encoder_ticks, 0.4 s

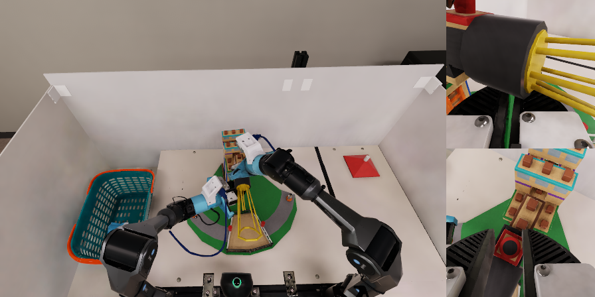R joints 41 97 -98 -10 58 16, 369 9 253, 54 30 -78, 50 -87 1, 27. L joints -18 95 -38 61 -55 -36, 328 7 163, 43 -88 -21, -89 -45 4, 4. Camera -80 70 905, 63 0 -78, -2 -100 -1
2518,3154,938,1935,2705,2226,27,1845,3131,1617,2744,1428,1642,4

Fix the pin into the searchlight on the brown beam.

2508,3147,955,1951,2691,2219,22,1845,3131,1617,2744,1428,1642,4
